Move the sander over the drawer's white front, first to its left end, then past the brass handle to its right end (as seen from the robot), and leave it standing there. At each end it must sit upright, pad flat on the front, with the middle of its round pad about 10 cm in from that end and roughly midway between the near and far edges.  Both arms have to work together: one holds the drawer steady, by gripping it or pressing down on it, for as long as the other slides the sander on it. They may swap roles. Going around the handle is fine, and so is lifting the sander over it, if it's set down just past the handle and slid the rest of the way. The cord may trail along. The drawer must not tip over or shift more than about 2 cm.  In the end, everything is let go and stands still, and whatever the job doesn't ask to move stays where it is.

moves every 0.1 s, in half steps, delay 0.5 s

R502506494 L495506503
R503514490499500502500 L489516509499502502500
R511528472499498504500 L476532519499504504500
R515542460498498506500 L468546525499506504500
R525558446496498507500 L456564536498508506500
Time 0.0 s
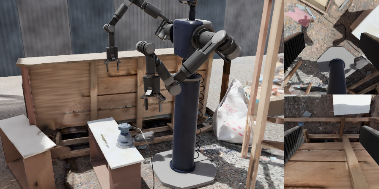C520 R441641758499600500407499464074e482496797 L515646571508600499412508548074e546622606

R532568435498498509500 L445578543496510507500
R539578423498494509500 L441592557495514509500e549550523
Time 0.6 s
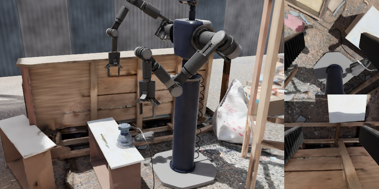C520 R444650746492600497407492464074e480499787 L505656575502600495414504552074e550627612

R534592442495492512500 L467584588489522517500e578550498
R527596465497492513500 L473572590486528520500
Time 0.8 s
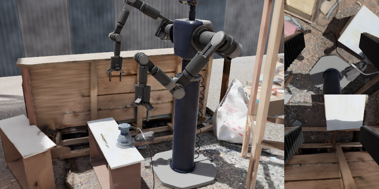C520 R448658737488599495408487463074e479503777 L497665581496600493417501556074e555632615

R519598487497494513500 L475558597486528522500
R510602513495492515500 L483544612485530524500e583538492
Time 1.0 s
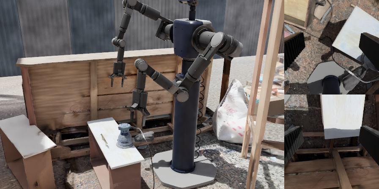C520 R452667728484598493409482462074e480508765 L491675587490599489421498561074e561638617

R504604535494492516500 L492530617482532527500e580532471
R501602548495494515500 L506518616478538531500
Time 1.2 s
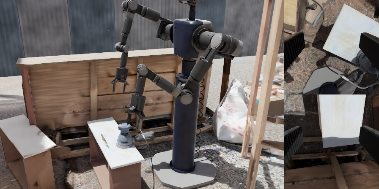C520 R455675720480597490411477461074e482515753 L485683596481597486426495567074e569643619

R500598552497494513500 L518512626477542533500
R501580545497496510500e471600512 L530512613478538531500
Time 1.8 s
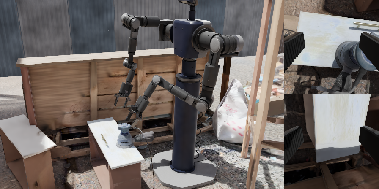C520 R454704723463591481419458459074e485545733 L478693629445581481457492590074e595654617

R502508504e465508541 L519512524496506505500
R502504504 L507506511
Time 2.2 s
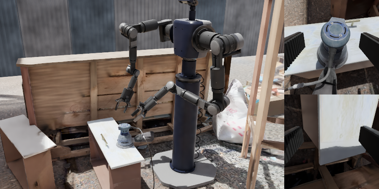C520 R454716729458588479422453459074e481560736 L483693649424564487481497598074e612657614

hold
hold
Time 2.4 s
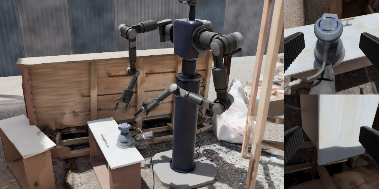C520 R453717729458588479423453457074e479561738 L485694653422562489485500599074e618657617

hold
hold
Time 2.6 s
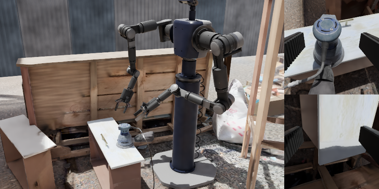C520 R453717729458588479423453458074e477561740 L485694653421561489486500599074e619657617

hold
hold
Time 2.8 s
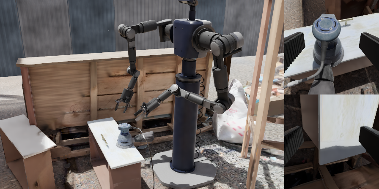C520 R454717730458588479422453458074e477561740 L485694653421561489486500599074e620657618

hold
R496510499499498502495 L498504499500504500500
R494520498499498502495 L495508496500508500500
R490542499500500500495 L490520487500518500500e513498466
R487556497501500498495e479554534 L483528480500526500500e511496444
R485572495501500498495e478568541 L483536470500530500500
R479582497 L478538468499534502500
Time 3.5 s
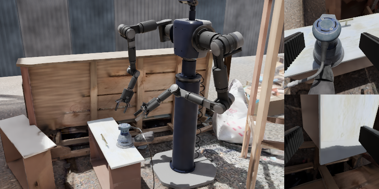C520 R454717730458588478422453458074e477562740 L485694654421561489487500599074e620657618

R484572497 L476538464496532502500
R485560495 L476538466494532500500e462472399
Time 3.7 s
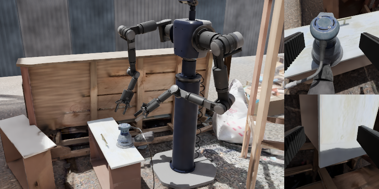C520 R453720728457588477423452458070e476565741 L485696654421561494492500600074e620657616

R490540497e496542523 L475538474496526499500e463476432
R494524498e493526523 L470534480497518500500
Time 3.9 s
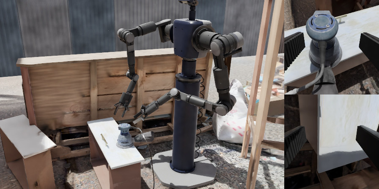C520 R450726728457588478424452457067e475571744 L483699653421561503503498600074e621656609

R496516502500502500495 L470530492499508502500
R497510500500502500495 L472526499
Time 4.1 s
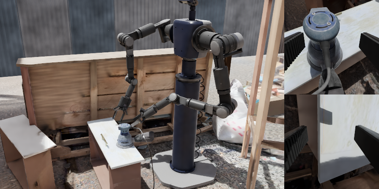C520 R448734727457588478423452458064e474578747 L481703651421560514516498599074e618655596

R500504500500500500495 L472524508
R500502500500500500495 L471524509
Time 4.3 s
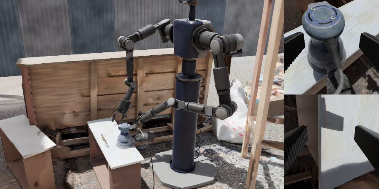C520 R446740727458588478423452458064e474583749 L479707649424561522527499596074e614652587

R500500500500500500495e492502512 L474522509
R500500500500500500495e493502515 L477520509
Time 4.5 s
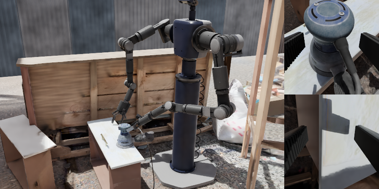C520 R446742727458588478423452458064e473586751 L475711646425561526532500595074e610650583

R499500502500502500495 L484514507e494506526
R500500500500500500495 L490508502e500506521
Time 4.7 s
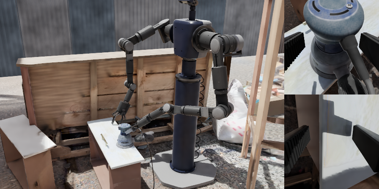C520 R446743727457588478423452458059e474586751 L473714647425561526533500595074e608651584

R501500498500500500495 L496502502
R499500502500500500495
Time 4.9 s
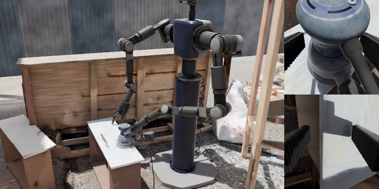C520 R446743727458588478423452458056e473587751 L471717648425561526533500594074e606651587

R500500500500500500495
R500500500500500500495
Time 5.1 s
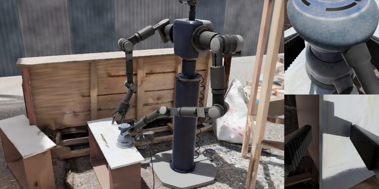C520 R445743727458588478423452458053e473587752 L468719649425561526533501594074e604652589

R501500498500500500495
R500500500500500500495
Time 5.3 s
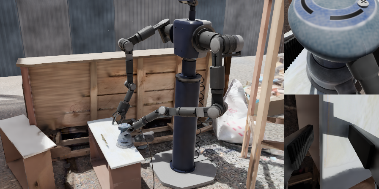C520 R445743727458588478423452458049e473587752 L467719649424560526533501594074e604652591

R501500498500498500495 L500500500500502500494
R500500500500500500495 L500500500500502500494
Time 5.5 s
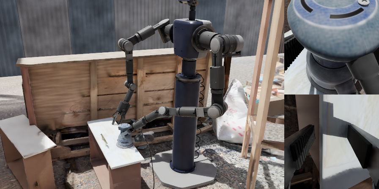C520 R445743727458588478423452458046e473587752 L467719649425560526533501595074e604652591

R502500501500500500495 L498500499500500500488
R502500501500500500495 L499500502500500500488
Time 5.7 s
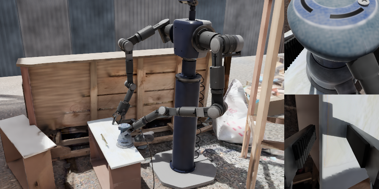C520 R445743727457588478423452458044e473587752 L467719649425560526533501595074e604652591

R500500500500500500495 L500500500500500500488
R500500500500500500508 L500500500500500500488
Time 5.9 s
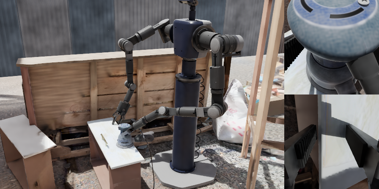C520 R445743727457588478423452458041e473587752 L467719649425560526533500595073e604652591

L500500500500500500494
L500500500500500500494
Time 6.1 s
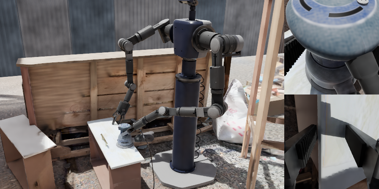C520 R445742727457588478423452458041e473587752 L467719649425560526533500594067e604652591

L500500500500500500494
L500500500500500500504
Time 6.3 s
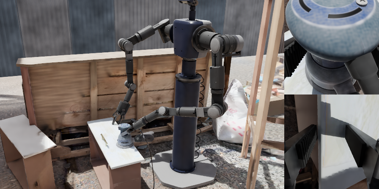C520 R445742727457588478423452458041e473587752 L467719649425560526533500594060e604652591

hold
hold
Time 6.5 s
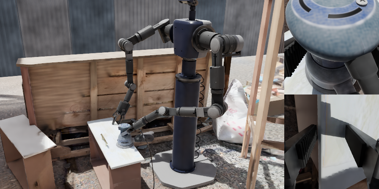C520 R445742727457588478423452458041e473587752 L467719649425560526533500594060e604652591

L500498500
L500498500497500497500
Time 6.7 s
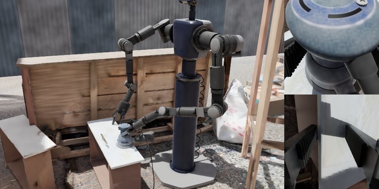C520 R445742727457588478423452458041e473587752 L467719649425560526533500594060e604652591

L500496494494498498500
L499492492494496498500
L501494477494490498500
L499494465496484499500e524512536
L500496450497480500500e533514547
L501500440499476502500
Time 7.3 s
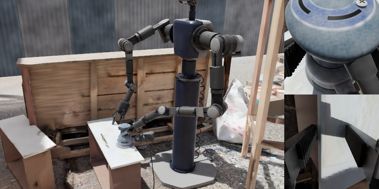C520 R445742727457588478423452458041e473587752 L467719649425561525533501595060e603652591

L501500438500474500500
L502500439500474500500
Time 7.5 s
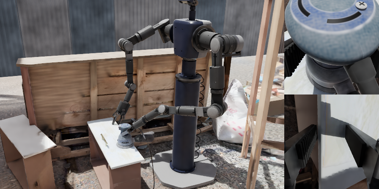C520 R445742727457588478423452458041e473587752 L467719648425563522530502595060e604652592

L502500442499476502500
L504502443498478499500
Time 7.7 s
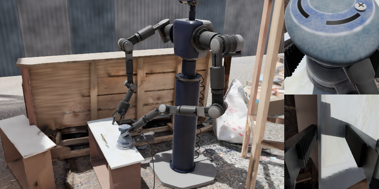C520 R445742727457588478423452458041e473587752 L467718643424563517524503597060e606654595

L503500444500478500500
L501498443499478502500
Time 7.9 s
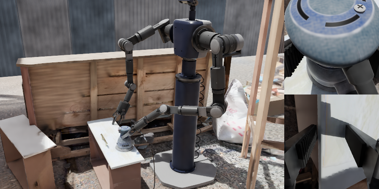C520 R445742727457588478423452458041e473587752 L467718636423563509514503599060e610655600

L503500450500480500500
L502502457502484501500
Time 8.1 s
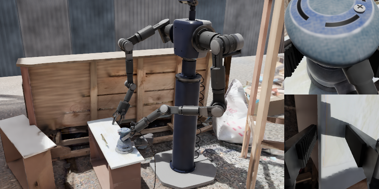C520 R445742727457588478423452458041e473587752 L467718629422562501505504600060e612656605

L502502473504492501500
L502504486506496502500e504500480
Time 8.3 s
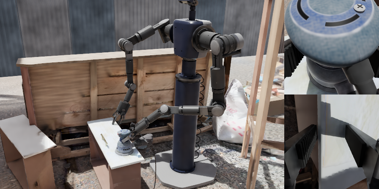C520 R445742727457588478423452458041e473587752 L467718624422562495496503600060e613656609

L501502490
L502502494
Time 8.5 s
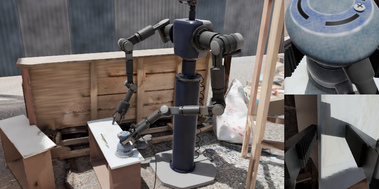C520 R445742727457588478423452458041e473587752 L467718617422562489488503599060e614656612

L501500496
L501500496
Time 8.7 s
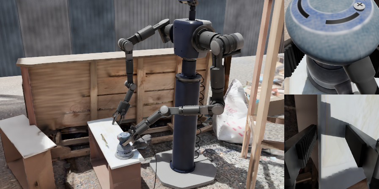C520 R445742727457588478423452458041e473587752 L467718614422561486483502599060e615657614

L500500494
L501500496
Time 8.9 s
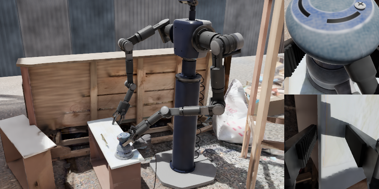C520 R445742727457588478423452458041e473587752 L467718613421560486482499598060e615656613

L501500496
hold
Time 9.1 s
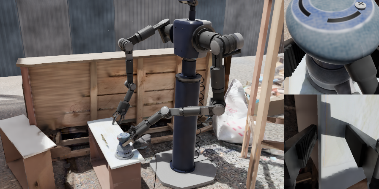C520 R445742727457588478423452458041e473587752 L467718613421560486482499598060e615656612

L501500496
L501500496
L501498496
L501498496
L500500497
L498500496
L498498496
hold
L501500496
L501498496503500500500
L501496496
L500494500504500501500
L499494510507500504500
L498494527
L495496546504502501500
L491496560e489502517
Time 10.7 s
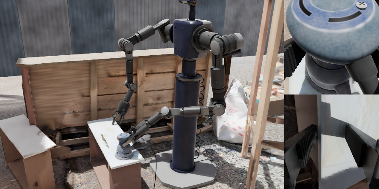C520 R445742727457588478423452458041e473587752 L467718613421560487483498599060e615656611

L491498572503504500500
L489498572
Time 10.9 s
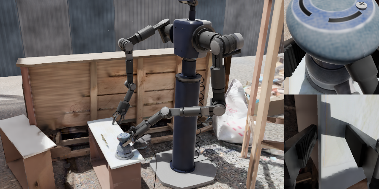C520 R445742727457588478423452458041e473587752 L467718613421560488483497599060e616656611

L488496566503502500500
L483496567503504500500
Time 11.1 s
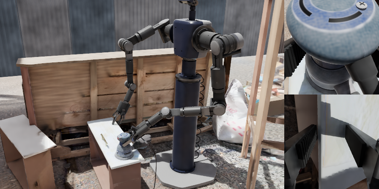C520 R445742727457588478423452458041e473587752 L467718614421560488483497599060e616656612

L477496567e470498511
L475496563502502501500e462498504
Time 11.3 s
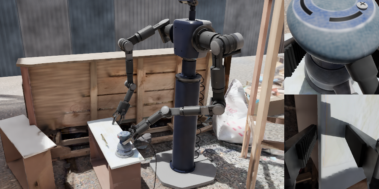C520 R445742727457588478423452458041e473587752 L467718621420560489485498599060e615657614

L471496565502506501500
L471498562
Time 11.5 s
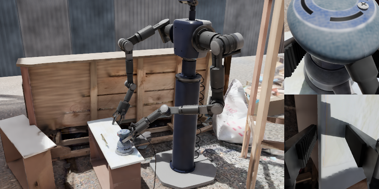C520 R445742727457588478423452458041e473587752 L466718627420560491486497599060e614657617

L500500500500500500500
L500500500500500500500
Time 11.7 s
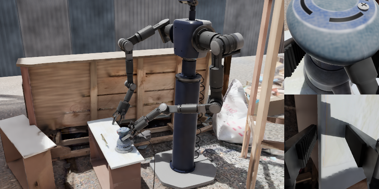C520 R445742727457588478423452458041e473587752 L464719634420560492488497599060e611657620

L506500505
L505498491
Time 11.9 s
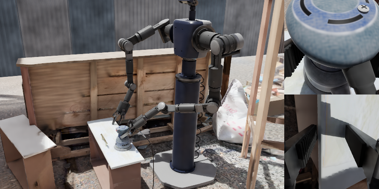C520 R445742727457588478423452458041e473587752 L462718640420559494490497599060e608656621

L501498493e500500494
hold
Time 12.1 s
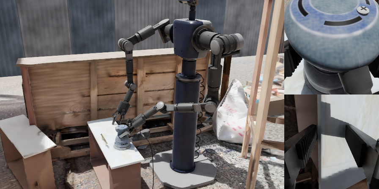C520 R445742727457588478423452458041e473587752 L460718643420559494490497600059e606656622

hold
hold
